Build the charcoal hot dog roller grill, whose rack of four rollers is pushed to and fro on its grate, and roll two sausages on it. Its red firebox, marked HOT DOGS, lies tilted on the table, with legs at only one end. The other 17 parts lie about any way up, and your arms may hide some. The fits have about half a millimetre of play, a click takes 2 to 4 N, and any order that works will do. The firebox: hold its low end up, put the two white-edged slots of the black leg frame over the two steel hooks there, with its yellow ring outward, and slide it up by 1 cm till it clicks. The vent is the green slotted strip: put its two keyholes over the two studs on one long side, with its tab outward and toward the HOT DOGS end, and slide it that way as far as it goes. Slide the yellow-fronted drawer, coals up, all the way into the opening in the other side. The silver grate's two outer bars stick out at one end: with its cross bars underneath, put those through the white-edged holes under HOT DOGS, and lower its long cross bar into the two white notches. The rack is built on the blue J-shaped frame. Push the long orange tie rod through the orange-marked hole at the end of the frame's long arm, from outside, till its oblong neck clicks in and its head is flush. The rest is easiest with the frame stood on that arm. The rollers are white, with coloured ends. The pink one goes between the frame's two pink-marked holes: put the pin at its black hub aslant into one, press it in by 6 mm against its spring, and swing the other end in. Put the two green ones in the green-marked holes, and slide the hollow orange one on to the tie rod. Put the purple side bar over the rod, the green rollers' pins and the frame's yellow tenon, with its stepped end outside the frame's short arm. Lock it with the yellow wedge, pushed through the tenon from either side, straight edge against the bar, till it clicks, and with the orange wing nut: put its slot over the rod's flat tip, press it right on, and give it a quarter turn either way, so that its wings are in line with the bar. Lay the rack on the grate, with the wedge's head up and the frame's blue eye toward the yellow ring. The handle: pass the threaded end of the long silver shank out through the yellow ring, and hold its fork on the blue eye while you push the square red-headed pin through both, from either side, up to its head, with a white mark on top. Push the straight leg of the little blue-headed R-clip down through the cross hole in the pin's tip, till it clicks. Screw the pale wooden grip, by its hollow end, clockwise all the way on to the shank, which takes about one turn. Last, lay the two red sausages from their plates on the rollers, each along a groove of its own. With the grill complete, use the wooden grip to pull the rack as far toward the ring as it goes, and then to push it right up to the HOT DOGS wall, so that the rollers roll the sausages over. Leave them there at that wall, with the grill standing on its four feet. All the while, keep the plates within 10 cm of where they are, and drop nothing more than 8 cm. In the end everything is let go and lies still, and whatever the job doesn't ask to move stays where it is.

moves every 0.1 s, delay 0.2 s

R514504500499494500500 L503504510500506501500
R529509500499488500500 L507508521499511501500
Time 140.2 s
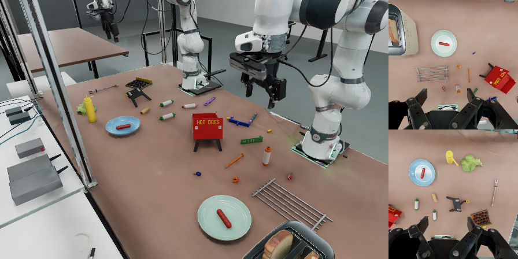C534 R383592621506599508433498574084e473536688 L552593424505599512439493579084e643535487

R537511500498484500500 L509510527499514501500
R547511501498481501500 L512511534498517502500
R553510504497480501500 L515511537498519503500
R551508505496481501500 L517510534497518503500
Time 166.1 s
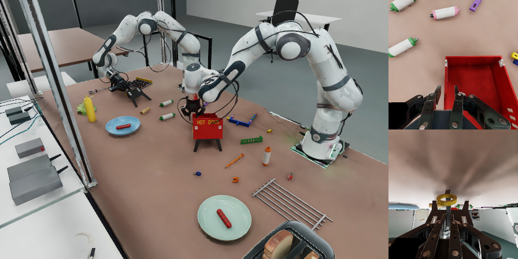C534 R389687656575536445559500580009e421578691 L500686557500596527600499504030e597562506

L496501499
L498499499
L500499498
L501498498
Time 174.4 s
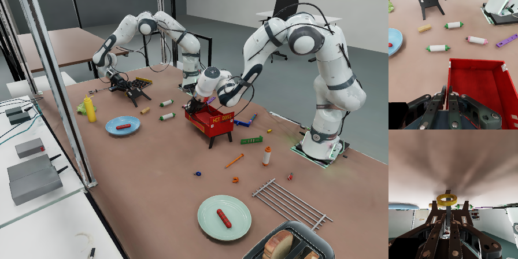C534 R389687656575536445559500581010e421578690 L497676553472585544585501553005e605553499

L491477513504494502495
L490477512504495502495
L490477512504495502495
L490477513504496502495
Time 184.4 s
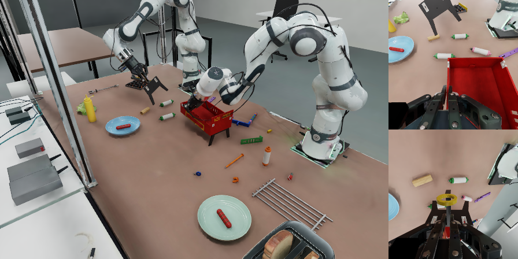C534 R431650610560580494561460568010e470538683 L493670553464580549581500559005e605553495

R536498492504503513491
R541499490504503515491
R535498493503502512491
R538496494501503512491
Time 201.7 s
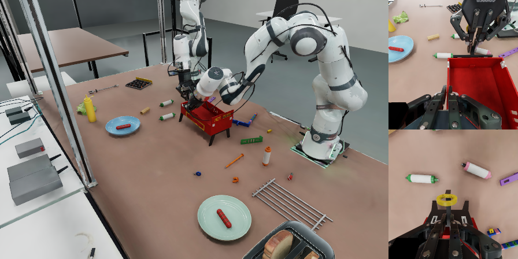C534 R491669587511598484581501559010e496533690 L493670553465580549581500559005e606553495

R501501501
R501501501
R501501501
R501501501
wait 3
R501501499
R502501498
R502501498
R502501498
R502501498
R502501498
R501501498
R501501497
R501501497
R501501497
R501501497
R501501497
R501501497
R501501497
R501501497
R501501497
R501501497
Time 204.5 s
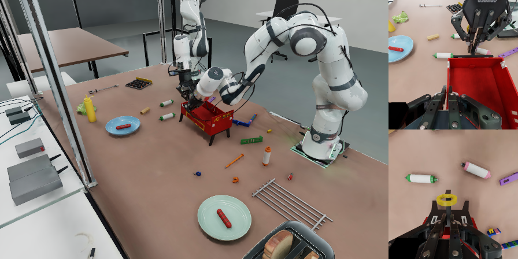C534 R492669587511598484581501559010e496533690 L493670553465580549581500559005e606553495

R501501497
R501501497
R500501497
R500501498
R500500498
R501500497
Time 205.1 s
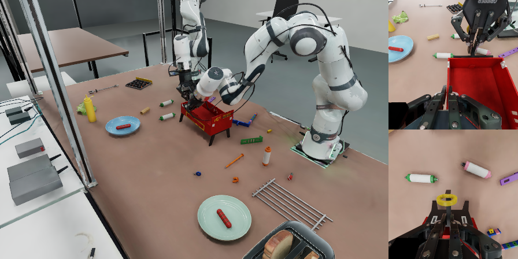C534 R492669587511598484581501559010e496533689 L493670553465580549581500559005e606553495

R501500496
R501500496
R501500496
R501500496
R501500496
R501500496
R501500496
R500500496
R500499497
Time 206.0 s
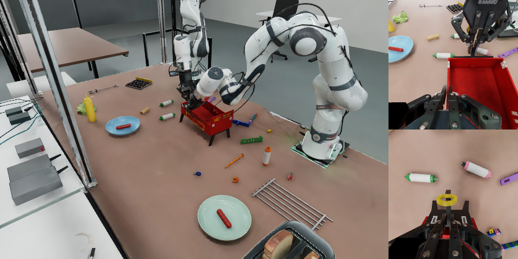C534 R492669587511598484580501560010e496533689 L493671553465580549581500559005e606553495

R499499498
R497500501
R496500502
R495500504
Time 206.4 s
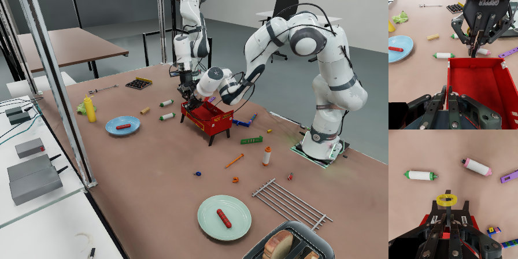C534 R493669585511598483580501560010e495533688 L493671553465580549581500559005e606553495

R495500504
R495500504
R495500504
R495500504
R495500504
R495500504
R495500504
R495500504
R495500504
R496500504
R497500504
R498500504
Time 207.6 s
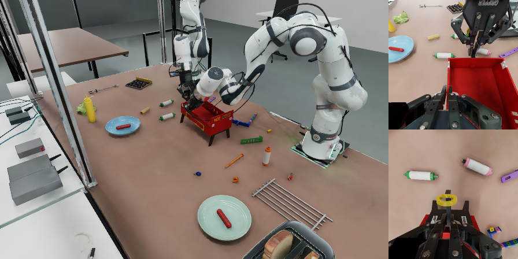C534 R493669585511598483581501559010e495533688 L493670553464580548581500559005e606553495

R499500503
R499500503
R500500502
R501500501
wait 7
R502499501
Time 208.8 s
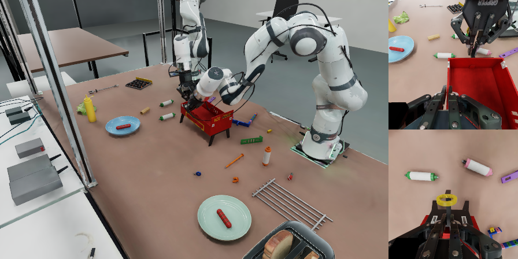C534 R492669585511598483580501559010e495533688 L493670553464580548581500559005e606553495

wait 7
R502499498
R503498497
R503498497
R502498497
R502498497
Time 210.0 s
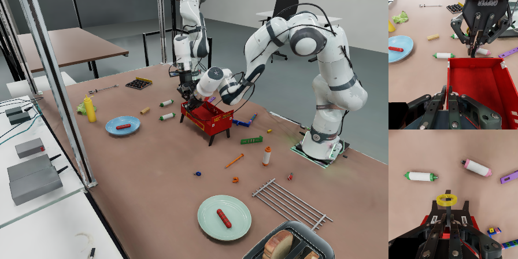C534 R493669585511598484580500559010e495533688 L493671553465580549581500559005e606553495

R502498497
R502498497
R502498497
R502498497
R502498497
R501498497
R501498497
R501499497
R501499497
R501499497
R500499497
R500499498
R500499498
R500499498
R500499498
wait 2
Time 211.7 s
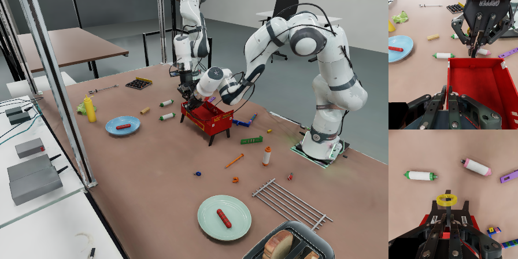C534 R493669585511598484580501559010e495533688 L493670554465580549581499559005e606553495

hold
R500501499
R500501498
R500501498
R500501498
R500501498
R500501498
R500501498
R500501498
R500501498
R500501498
R500501498
R500501498
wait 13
R501500500
R501499500
R501498500
R501497500
R501496500
R501495500
R501494500
R501493500
R501492500
R501491500
R501490500
R501489500
R501488500
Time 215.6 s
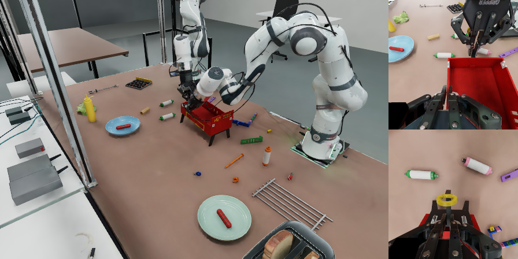C534 R493669584511598484581501559010e495533688 L493670553464580548581500559005e606553495

R501487500
R501488500
R501488501
R501488501 L500501502
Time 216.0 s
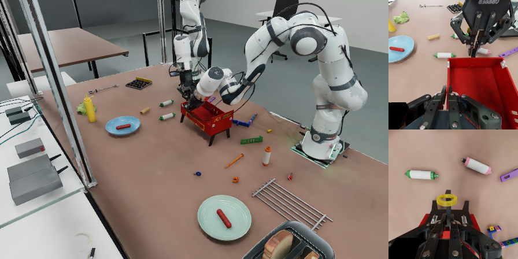C534 R493668584511598484581500559010e495533688 L493670553464580548581500559005e606553495

R501488501 L500501502
R501488501 L500501502
R501488501 L500501502
R501488501 L500501502
R501488501 L500501502
R501488501 L500501502
R501487501 L500501502
R501486501 L500501502
R501485501 L500501502
R501485501 L500501502
R501484501 L500501502
R501484501 L500501502
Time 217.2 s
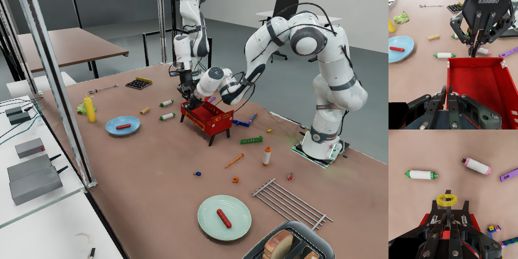C534 R493668584512598484581500559010e495533688 L493670553464580548581501559005e606553495

R501484501 L500501502
R501485501 L500501502
R501485501 L500501502
R501485501 L500501502
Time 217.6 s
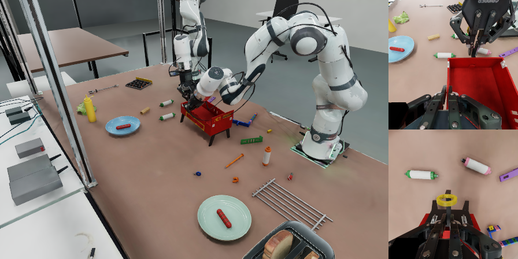C534 R493668584512598485581500559010e495533688 L493670553464580548581501559005e606553495

R501485501 L500501502
R501485501 L500501502
R501485501 L500501502
R501484501 L500501502
R501483501 L500501502
R501482501 L500501502
R501482501 L500501502
R501481501 L500501502
R502481501 L500501502
R502482501 L500501502
R502482501 L500501502
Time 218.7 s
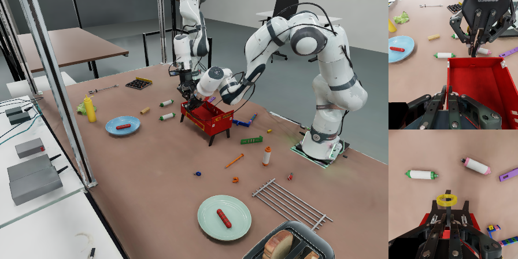C534 R493667584512598485581499559010e495533688 L493670553464580548581501559005e606553495

R502483501 L500501503
R502484501 L500501503
R502484502 L500501503
R502484502 L500501503
R502484502 L500501503
R502484502 L500501503
R502483502 L500501503
R502482502 L500501503
R502482501 L500501503
R502481501 L500501503
R502481501 L500501503
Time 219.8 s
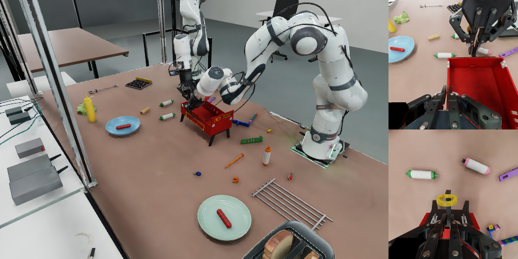C534 R493667584512598485581499559010e495533688 L493670553464580548581501559005e606553495

R502481502 L500501503
R502482502 L500502503
R502482502 L500502503
R502483502 L500502503
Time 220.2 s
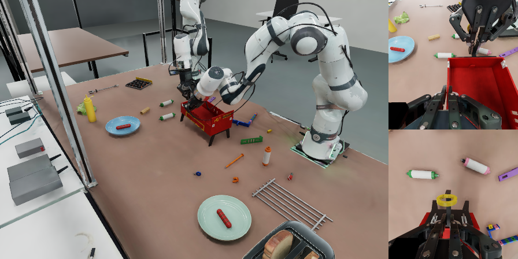C534 R493666583512598485581499559010e495533689 L493670553464580548581501559005e606553495

R502483502 L500502503
R502483502 L500502503
R502483502 L500502503
R502483502 L500502503
R502483502 L500502503
R501487501 L500502503
R501490501 L500502503
R501492501 L500502503
R500495501 L500502503
R500498500500500500491 L500502503
R500500500 L500502503
L500502503
L500502503
L500502503
L500502503
L500502503
L500502503
L500502503
L500502503
R500500500500500500515 L500502503
R500500500500500500515 L500502503
R500500500500500500515 L500502503
R499502503501500500506
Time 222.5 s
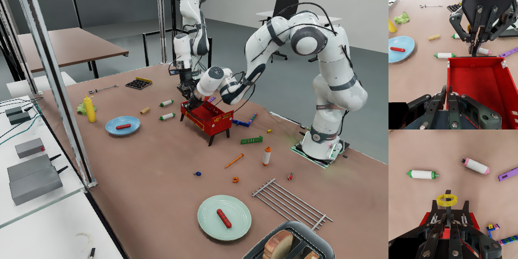C534 R493666583512598485581500559014e496533689 L493670553464580548581501559005e606553495

R497503506 L499501497
R496503506 L499500496
R497503506 L499499495
R497504506 L499499495
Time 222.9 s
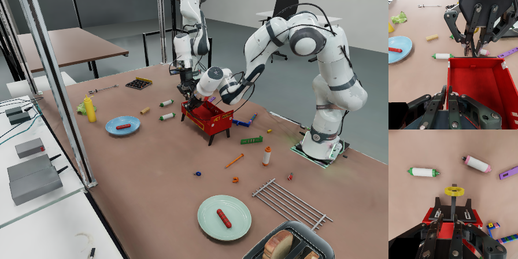C534 R494665582512598484580500560024e496533689 L494671555465580549581500558005e605553496

R498504506 L499499495
R498504507 L499499495
R498504507 L499499495
R498503507 L499499495
R498503507 L499499495
R498503507 L499499495
R498503507 L499499496
R498503507 L500499497
